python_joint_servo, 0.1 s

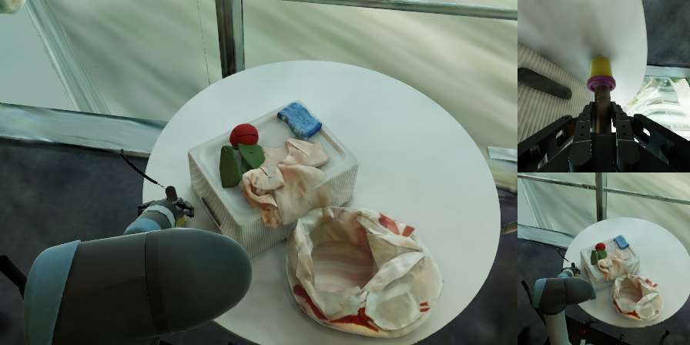R joints -149 -62 129 -204 -98 188, 464 397 101, 69 26 -68, -34 94 0, 24. Camera -9 -14 1034, 55 21 -81, 36 -93 0
arm.servo_j([-2.598, -1.084, 2.244, -3.554, -1.711, 3.276])
arm.gripper.move(0.024)

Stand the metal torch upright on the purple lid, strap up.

arm.servo_j([-2.600, -1.084, 2.244, -3.554, -1.711, 3.275])
arm.gripper.move(0.006)
